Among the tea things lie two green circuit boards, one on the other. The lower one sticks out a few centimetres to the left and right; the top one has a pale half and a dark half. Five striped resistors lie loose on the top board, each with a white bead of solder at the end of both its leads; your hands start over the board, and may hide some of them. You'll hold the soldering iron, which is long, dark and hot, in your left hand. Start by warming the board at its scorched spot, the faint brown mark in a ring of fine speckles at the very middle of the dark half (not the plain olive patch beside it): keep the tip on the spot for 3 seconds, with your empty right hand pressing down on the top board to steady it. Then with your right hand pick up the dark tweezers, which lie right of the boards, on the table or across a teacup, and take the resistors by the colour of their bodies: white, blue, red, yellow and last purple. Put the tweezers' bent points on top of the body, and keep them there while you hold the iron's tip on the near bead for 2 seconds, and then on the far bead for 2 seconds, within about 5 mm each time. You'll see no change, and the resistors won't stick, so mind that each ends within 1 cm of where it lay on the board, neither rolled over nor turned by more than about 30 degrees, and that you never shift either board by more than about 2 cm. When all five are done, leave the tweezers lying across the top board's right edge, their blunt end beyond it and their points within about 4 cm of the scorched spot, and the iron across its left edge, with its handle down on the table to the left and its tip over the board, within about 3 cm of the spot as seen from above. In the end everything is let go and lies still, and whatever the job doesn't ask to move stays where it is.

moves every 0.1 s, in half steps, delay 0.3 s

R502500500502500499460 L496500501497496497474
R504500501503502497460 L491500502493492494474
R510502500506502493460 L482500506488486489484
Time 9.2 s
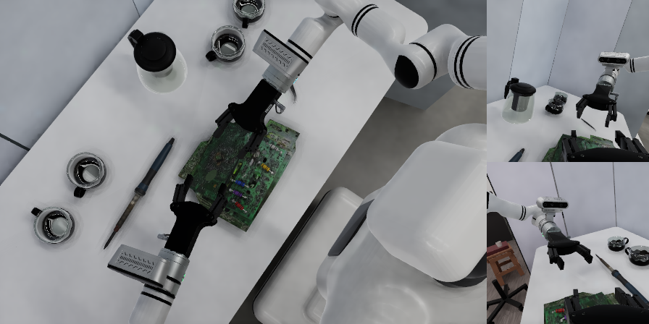C578 R492719305440537429430518569058e570667324 L483715288536519591591473470059e499673211

R516504500511502488473 L475500509484480482500
R518504500511504488486 L471500510482476481500
R519504498511504488500 L471502510482474481500
R520506501511504486500e531516483 L469502509484472482500e541514466
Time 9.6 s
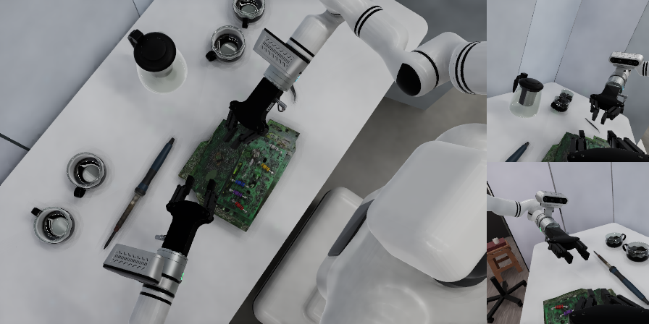C578 R494719306441544432432518571000e572669321 L479715289529524593591462482033e504675211

R518504500513504489500e533514489 L468502507484472482500
R519504508513506489500 L466502504484472480500
R519504508511506486500 L468500507486472480500
R518502502511504486500 L470502505488470481500e524504469
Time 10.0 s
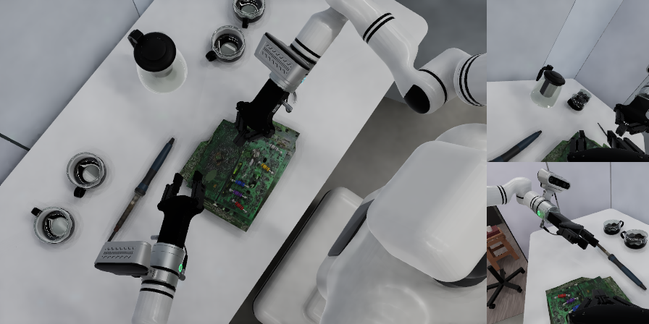C578 R498719306444555438436518575000e576672316 L472715291515534593585447506033e511677209

R518502502513504489500e526506502 L470504505488470481500
R518504502513502489500e533504510 L469506503486470480500
R520504513513504489500 L470504505486472480500
R518504512513506487500 L474504506488472481500
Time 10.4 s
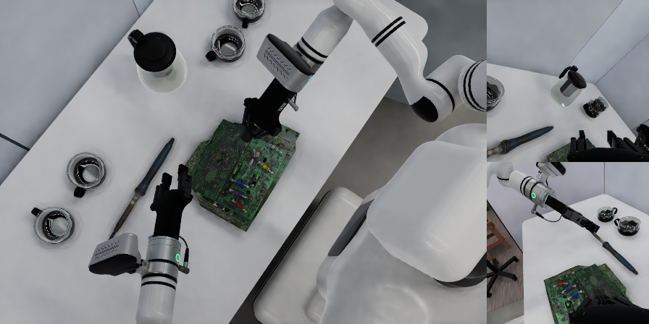C578 R501720307447565445440518578000e579673314 L466715293501541591572436528033e516678204

R519504507513504487500 L474506504490472481500
R518502504513504489500e523498518 L475508502490472479500
R518502504513504489500e527496527 L475510502489472479500
R521504515513504487500 L478508505489474479500
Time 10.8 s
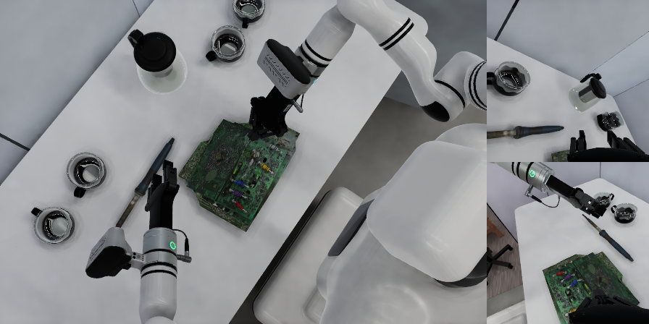C578 R505721309452575454445515582000e583674315 L460716294489550586552429548033e518678203

R520502513513504487500 L480506508490474481500
R517500508515504487500 L482510506490474481500
R517502506513504487500e510492527 L485510505490474479500
R516500504513502489500e512488538 L486510505490474479500
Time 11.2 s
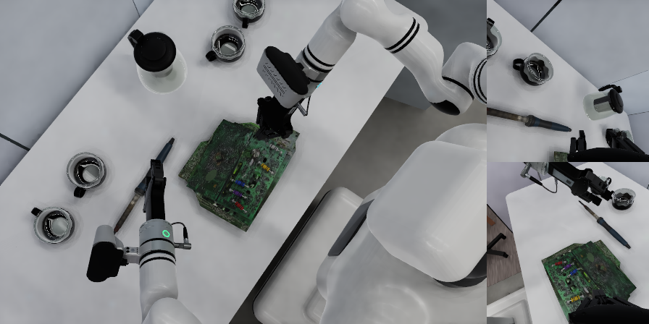C578 R509721310458583462449513585000e585673318 L455719294481559578527426562033e516678204

R517500514515504489500 L488512505490474479500
R518500512515504489500 L489514504489474479500
R517502508513502487500e494488527 L491516502489474479500
R515500506513504487500e492484535 L495518503488474481500
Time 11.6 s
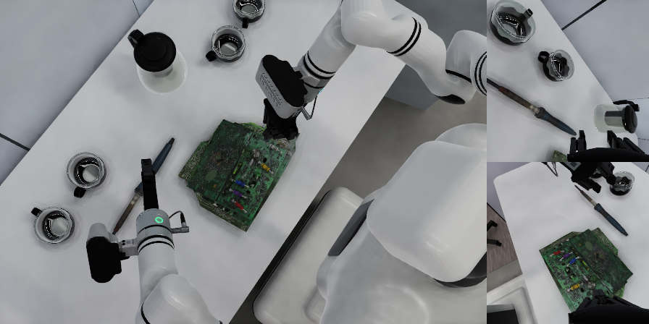C578 R513721311465589472453510588000e586672322 L452722294476568570499428570033e513677207

R515498514515504489500 L496518501488474481500
R518500512515502489500 L496518501486474480500
R517500508513502487500 L494518501486472480500e465486527
R514500503511502488500e481480530 L496518501488472483500
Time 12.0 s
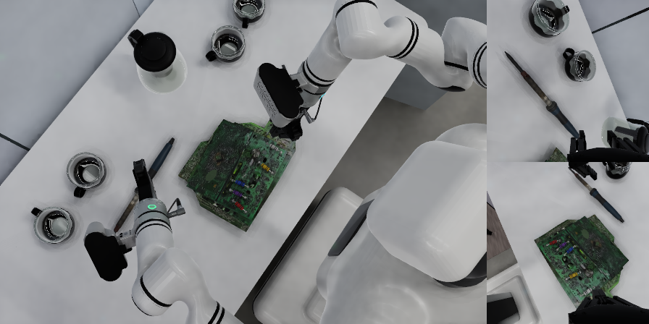C578 R516722312473595481457506590000e583670326 L451726294475577559473436572033e509676212

R514500503511502488500e484476535 L493518496486472482500
R512498511510502492500 L498520500486472482500e466480533
R506498508507502496500 L500518502485472484500e460476530
L495518497485474486500
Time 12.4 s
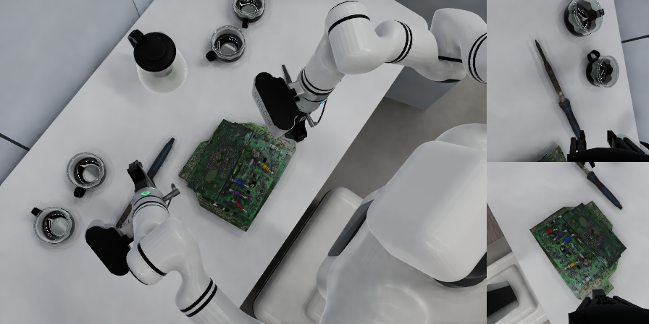C578 R520722313482598490460502592000e580668329 L450730293476586545448449569033e503673218

Re498484526 L494514499486476489500
Re499480529 L498510501492482492500
R497498505 L498508500493484494500e473480510
L499510498492482492500e467476509
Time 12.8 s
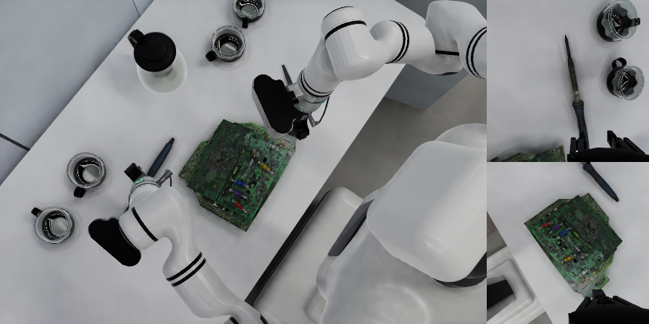C578 R521722314484598492461501592000e579666332 L449734293478592531429463560033e497669224

L495510497491484494500
L496504501495490497500
Re499486520 L500504502495492497500
Re499486520 L498506500495490497500e474480506
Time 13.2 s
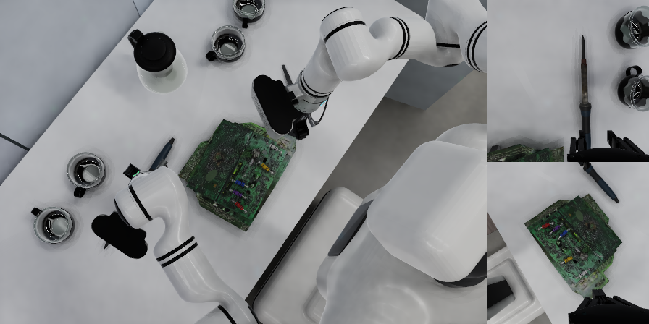C578 R521722314484598493461500592000e579664334 L449737292480595523420470552033e493665228

L498502500496494499500e476484498
L492498498
L496498501
hold
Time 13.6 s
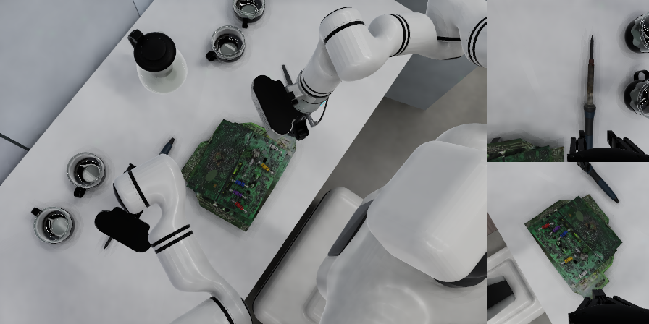C578 R521722314484598493461500592000e579663336 L450738292481596519416474548033e490662230

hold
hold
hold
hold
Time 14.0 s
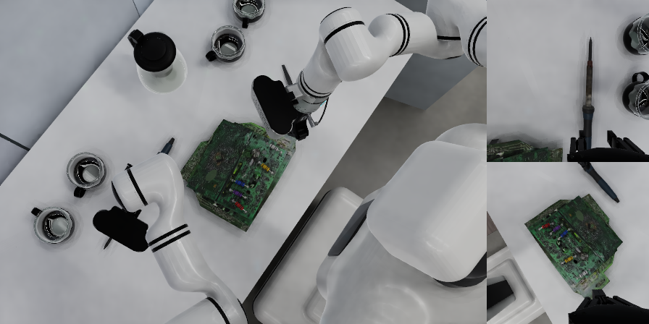C578 R521722314484598493461500592000e579663336 L449737292480596519416473548033e489661230

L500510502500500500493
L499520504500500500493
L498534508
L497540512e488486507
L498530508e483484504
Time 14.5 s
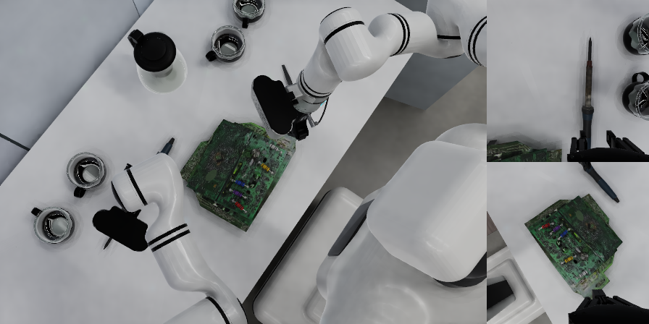C578 R521722314484598493461500592000e579662336 L449739293480596519416473548028e489661230

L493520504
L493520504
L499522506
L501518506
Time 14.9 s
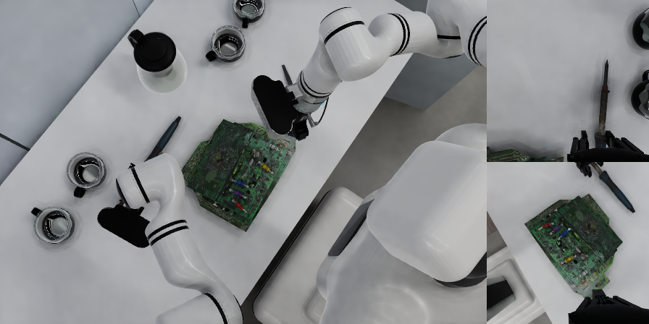C578 R521722314484598493461500592000e579662336 L448746294480596519416473548027e488659232

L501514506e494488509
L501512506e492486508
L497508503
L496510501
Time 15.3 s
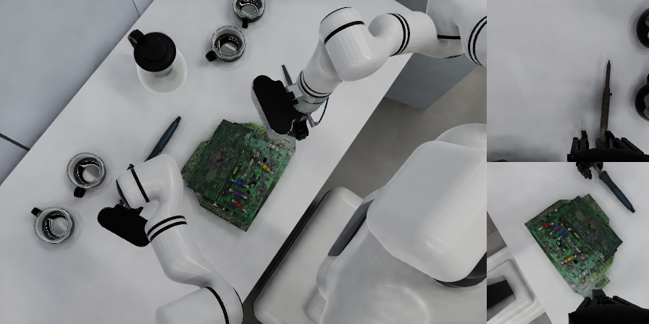C578 R521722314484598493461500592000e579662336 L448750295480596519416474548027e488658234

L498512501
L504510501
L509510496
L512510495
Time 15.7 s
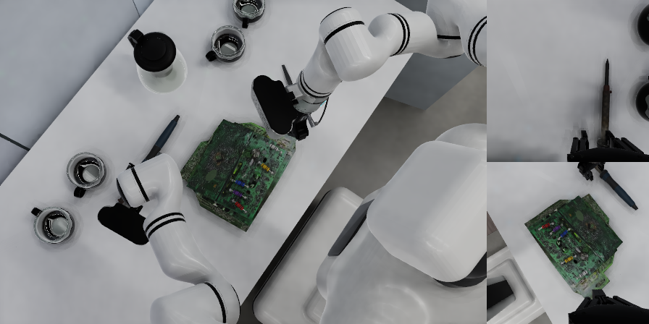C578 R521722314484598493461500592000e579662336 L446751296479596520417472548026e487656235

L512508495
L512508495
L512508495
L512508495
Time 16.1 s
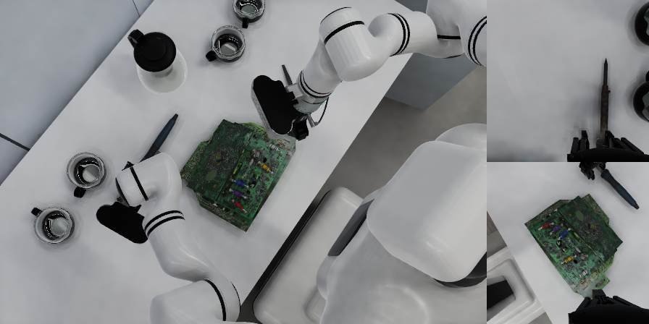C578 R521722314484598493461500592000e579662336 L445751297479596520417472548026e487656236

L512508495
L512508495
L512508495
L512508495
L512508495
L512508495
L512504495
L512498495
L507484496
L502472499
L499476512508500502500
L502484525512500503500
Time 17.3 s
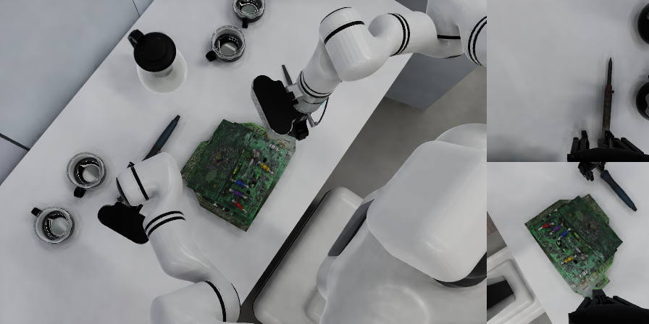C578 R521722314484598493461500592000e579662336 L447750296481596519417473548026e487656235

L503494515508500502500e493502486
L506498518508502502500e495500488
L504500517508502502500
L506500520508500502500
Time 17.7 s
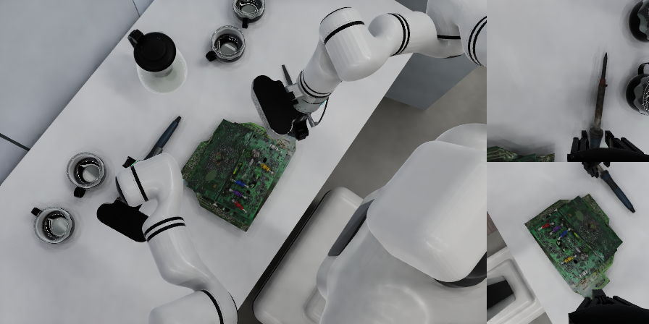C578 R521722314484598493461500592000e579662336 L448746300479595525417470547026e486657232

L506500518508500502500
L505500514506502501500
L504502507
L504502509504500501500
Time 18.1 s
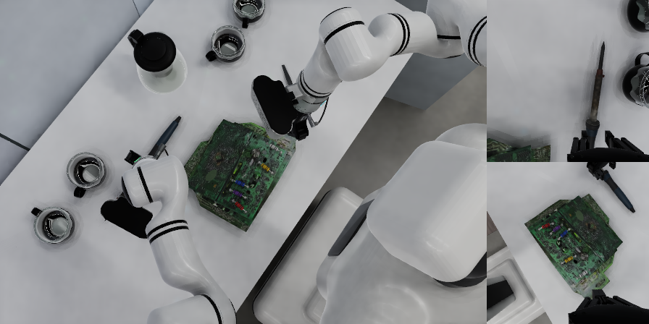C578 R521722314484598493461500592000e579662336 L448745304478593530418465545026e486658231

L505502512506500501500e494498492
L505502512506500501500e492498492
L501500506
hold
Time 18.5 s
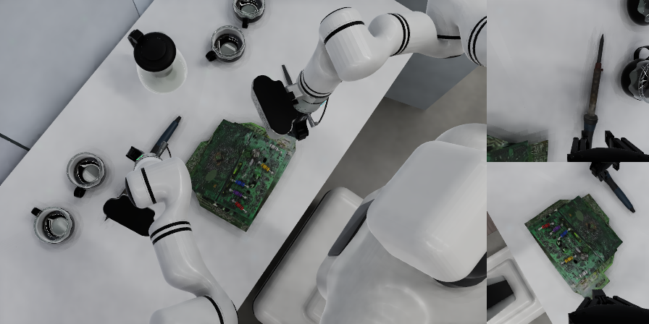C578 R521722314484598493461500592000e579662336 L449746306477592533418464544026e486658230

hold
hold
L502504499500506500500
L504508501500510500500
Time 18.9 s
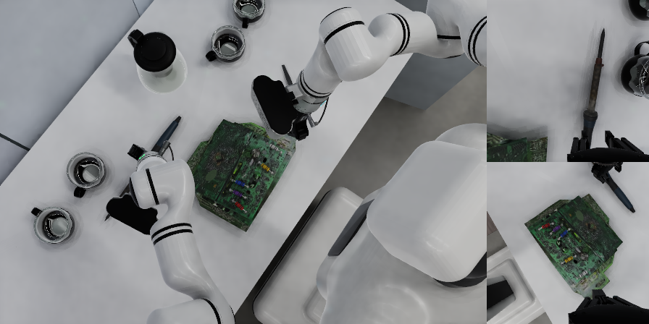C578 R521722314484598493461500592000e579662336 L449745307477591534418462544026e485658230

L504514501499510498500
L504518501499512498500
L502514509500506498500
L502512509
L502506509
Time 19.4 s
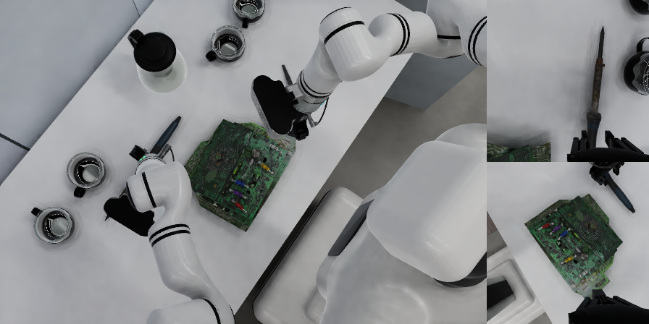C578 R521722314484598493461500592000e579662336 L449748307480591535422463551026e485658230

L501506506
L501508506e496490509
L501508506e496490507
L497504505
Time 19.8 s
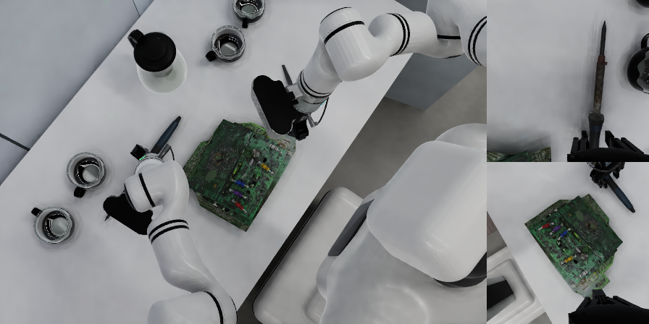C578 R521722314484598493461500592000e579662336 L449750308481591535422464551026e486657233

L497504503
L501502504500502500474
L501500504500502500474
L501498502500500500483
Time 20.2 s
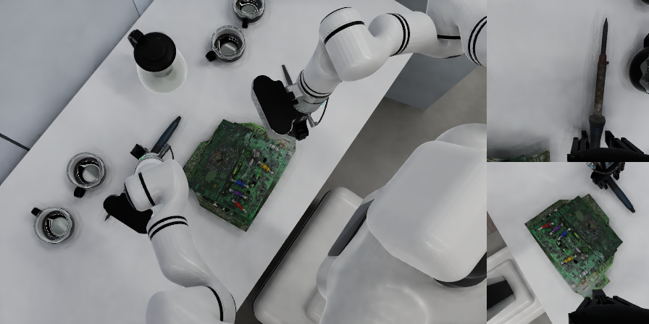C578 R521722314484598493461500592000e579662336 L449752308481591535422464551026e486656234

L501498502502500500483
L501500502502500500483
hold
L500502502
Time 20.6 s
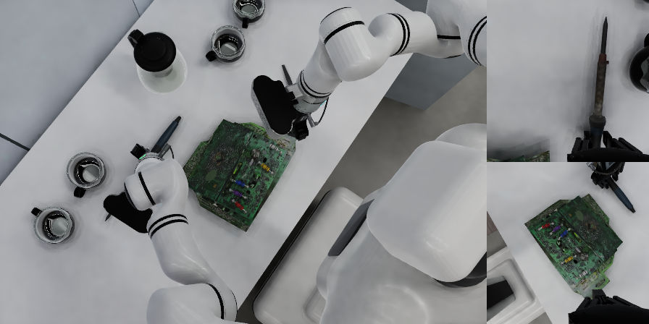C578 R521722314484598493461500592000e579662336 L449752309481591536422463551019e486655235

L500502502
L501504502
L501504502
L504504501
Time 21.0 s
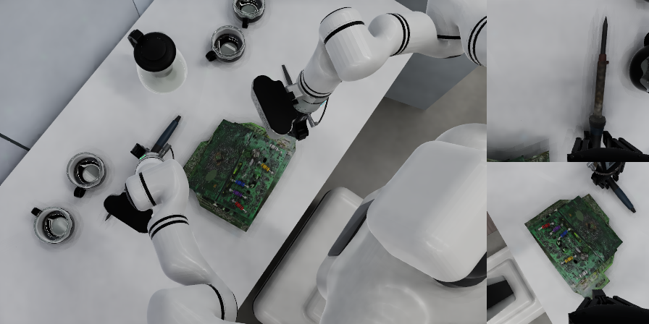C578 R521722314484598493461500592000e579662336 L449752309480591536422463551019e486655235

L504502499
L505502497
L505504497
L502504499
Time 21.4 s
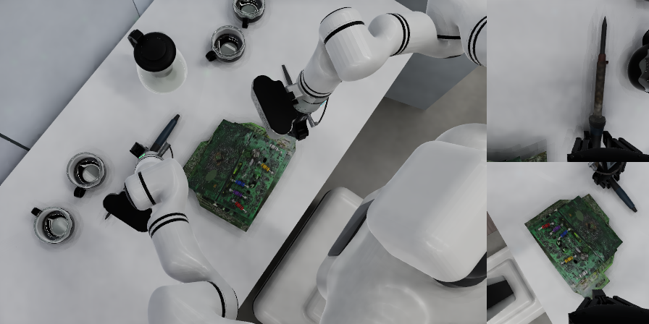C578 R521722314484598493461500592000e579662336 L448752309480591536423463551019e486655235

L502502499
L503502497
L502502499
L502502499
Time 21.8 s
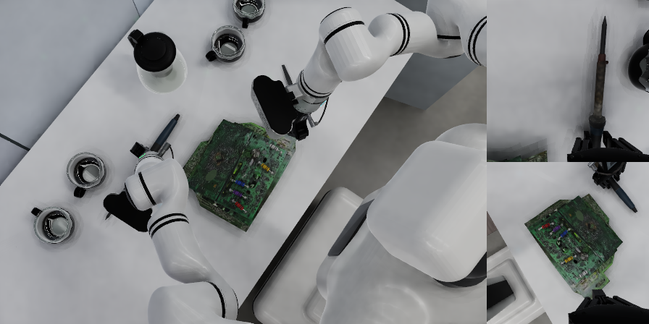C578 R521722314484598493461500592000e579662336 L449752310480591537422463551019e486655235

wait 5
L502490499
L502478499
L495456497497506503490
L489438495496512507490
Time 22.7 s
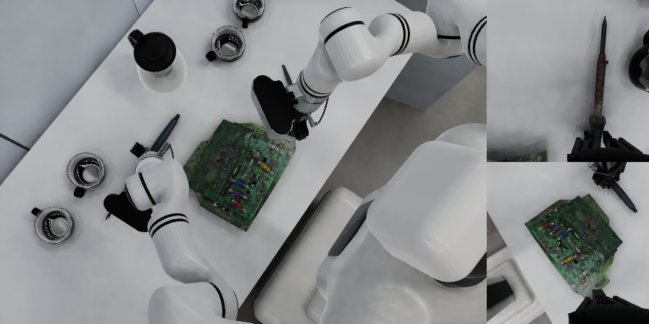C578 R521722314484598493461500592000e579662336 L450752309481591536422464551019e485655234

L489434487494520509490
L488436481491526510490
L490444473489530510490
L493452468488534509490
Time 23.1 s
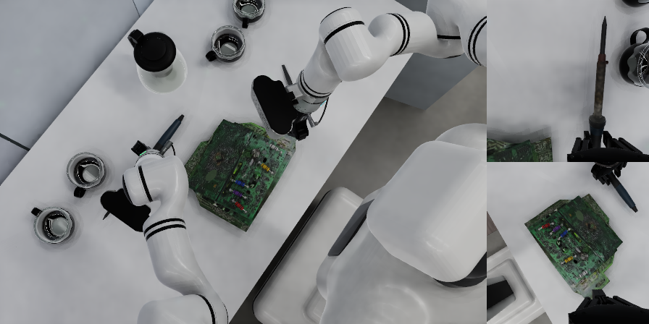C578 R521722314484598493461500592000e579662336 L451743307482593533427465559019e482654230

L496460456488534509490
L495464450488534509490
L497472442488534509490
L495476441488534509490
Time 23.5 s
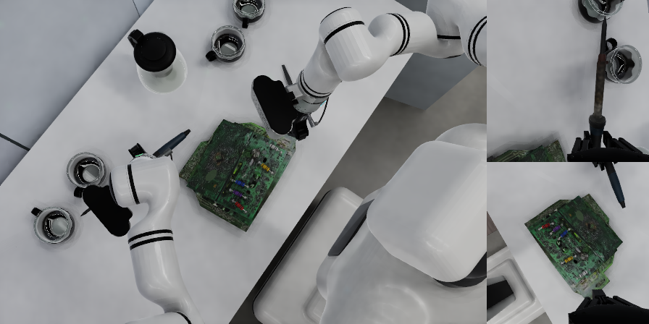C578 R521722314484598493461500592000e579662336 L451734299484595528446468578019e476650224

L497482442488534507490
L496486446488534505490
L498488448488536505490
L499488452488536505490
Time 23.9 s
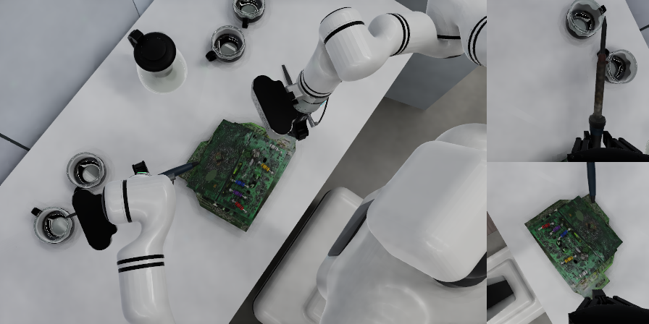C578 R521722314484598493461500592000e579662336 L453730287486597522470475592019e472647217

L498490454488536505490e493494476
L498492456488534505490e495496476
L497492458489534504490
L497492458489536502490
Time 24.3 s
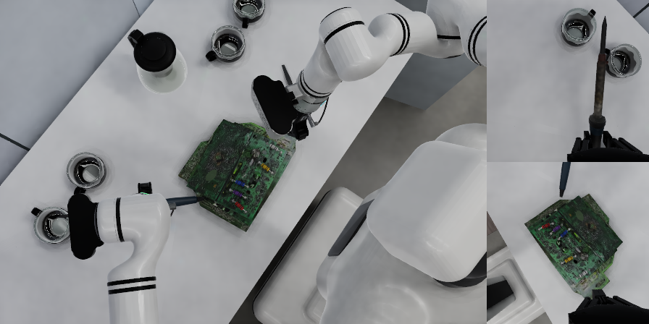C578 R521722314484598493461500592000e579662336 L454729275489598515497484599019e469645211

L497496458491536502490
L499500461491536502490
L500504467489536502490
L499506471489536502490
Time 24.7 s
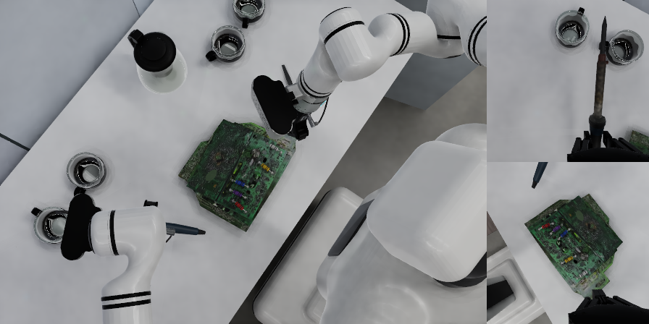C578 R521722314484598493461500592000e579662336 L454729266491599510523493597019e468643207

L498510473490536500490
L495512476492536500490
L494512480492536500490e502504499
L496512481492536498490e502506500
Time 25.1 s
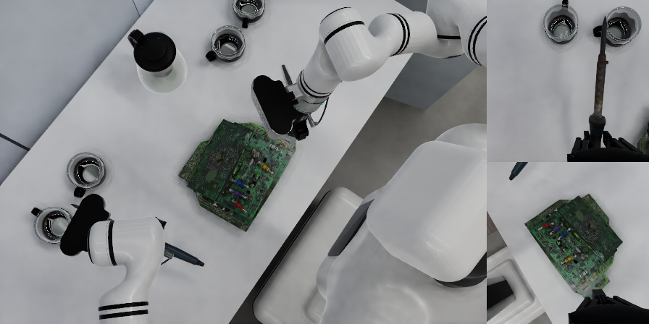C578 R521722314484598493461500592000e579662336 L456731258494600503549501587019e467642204

L499516479490534498490
L499518479490534498490
L499520487493536496490
L496520491493536494490
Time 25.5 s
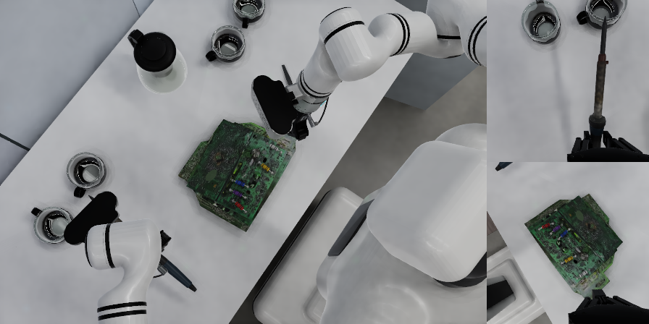C578 R521722314484598493461500592000e579662336 L456735252496600496571506571019e467642205

L497522493493538494490
L497522495493536496490
L499522498493536494490
L496520501494536492490
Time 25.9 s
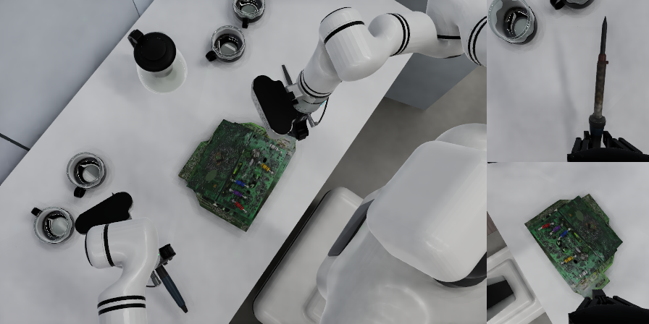C578 R521722314484598493461500592000e579662336 L456740248498599490588506548019e468643207

L495520503496534493490
L497522503495532495490
L498522501497524495490
L497518505499518498490
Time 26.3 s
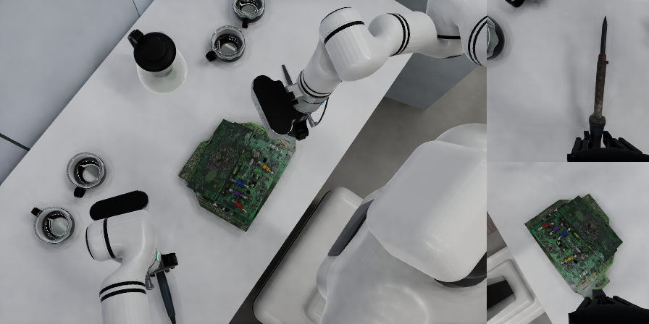C578 R521722314484598493461500592000e579662336 L456745246501599484597503523019e469644212

L495512505500510500490
L496508507500508500490
L492508506
L494508509502504500490
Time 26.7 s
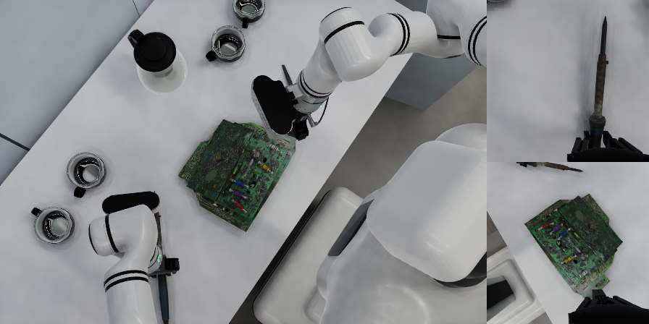C578 R521722314484598493461500592000e579662336 L457749245502598481600500510019e470646215

L494508507
L494508507
L494506507
L495504505
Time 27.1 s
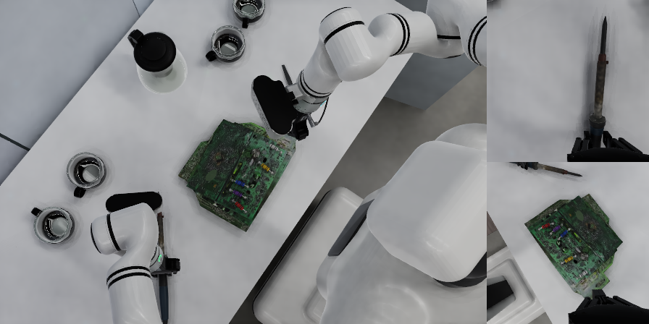C578 R521722314484598493461500592000e579662336 L457751245502598480600499507019e471647217

L494502507
L494502507
L494502507
L492502506
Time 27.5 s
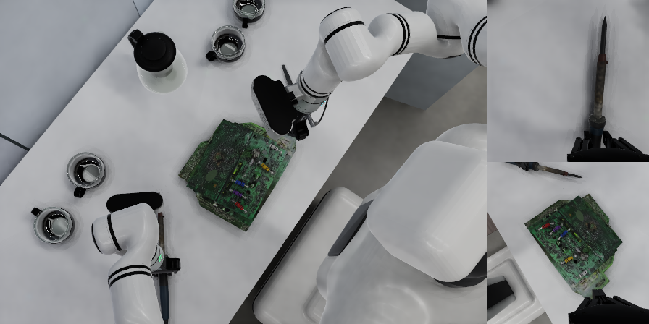C578 R521722314484598493461500592000e579662336 L457752245502598480600499507019e471647217

L493502504
L495502505
L494502507
L492502506
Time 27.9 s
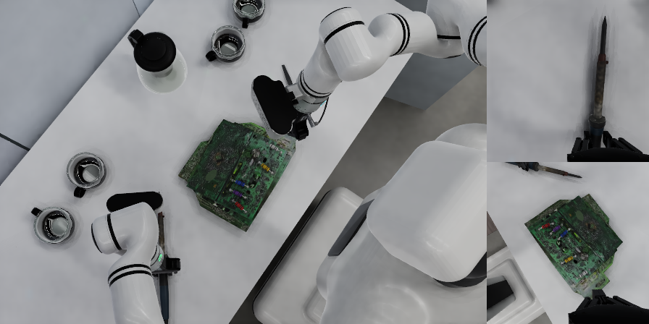C578 R521722314484598493461500592000e579662336 L457752245502598480600499507018e471647217

L495502505
L495502505
L492502506
L492502506
L495502505
L495502505
L492502506
L495502505501502502518
L497502503501502502518
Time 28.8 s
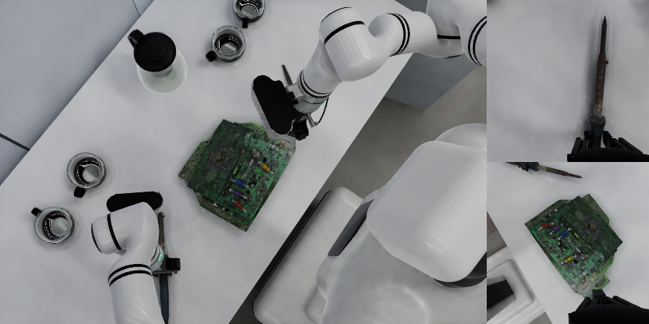C578 R521722314484598493461500592000e579662336 L457752245502598480600499507019e471647217

L497500503510500502515
L495498505518500502500
L490496500528500504500
L491496502536500504500
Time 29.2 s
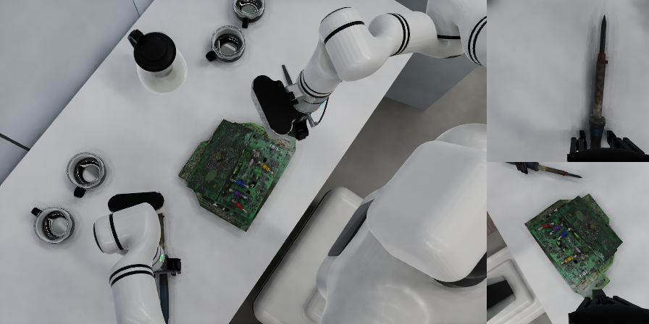C578 R521722314484598493461500592000e579662336 L458753246502598482600499507035e471648213

L490496498538500503500
L488496497538500505500
L490496498538498505500
L492496498538498505500
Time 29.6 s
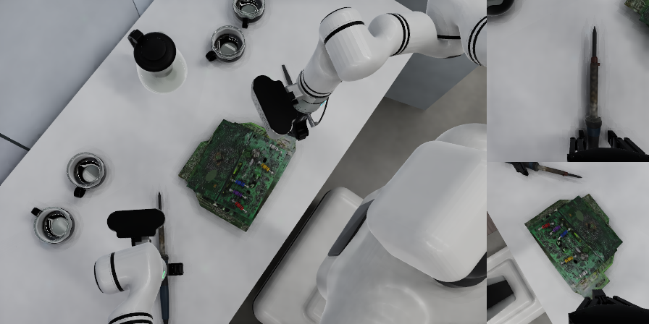C578 R521722314484598493461500592000e579662336 L458753246501600505600499506035e472648196

L492496498538498503500
L496494499538498503500
L493494496538494503500e560518438
L493496496538494503500e567528452
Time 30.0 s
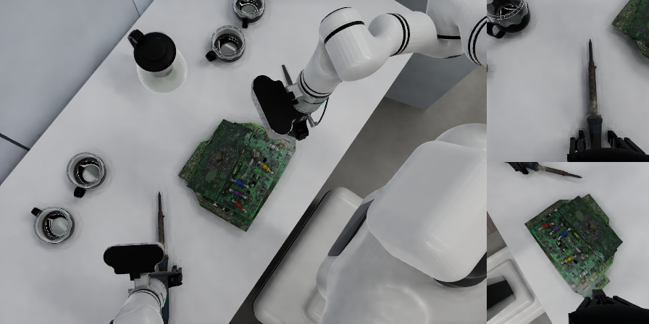C578 R521722314484598493461500592000e579662336 L458752246499595532600499504035e479649178

L495498497537494500500
L498496500539494501500
L498496501531492499500
L502500500521492497500
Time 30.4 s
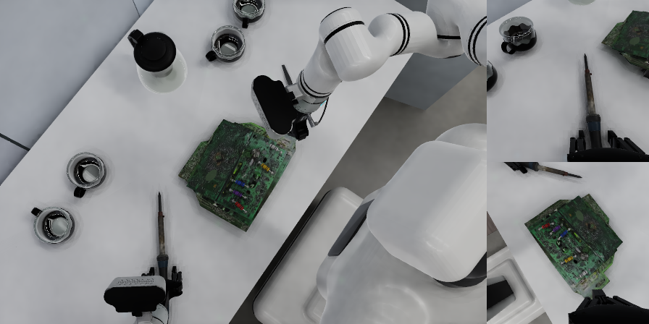C578 R521722314484598493461500592000e579662336 L457752246497583556600501503035e490654168

L495496503512498501500
L496498501
L493496503
L492496500
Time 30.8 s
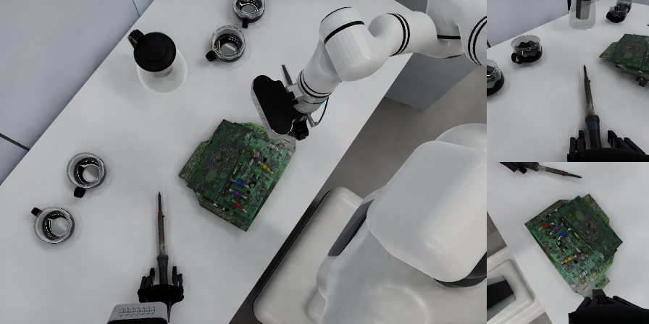C578 R521722314484598493461500592000e579662336 L458752246496572569600499506035e498660168

L492496500
L492496500
L494498501
L496498499
hold
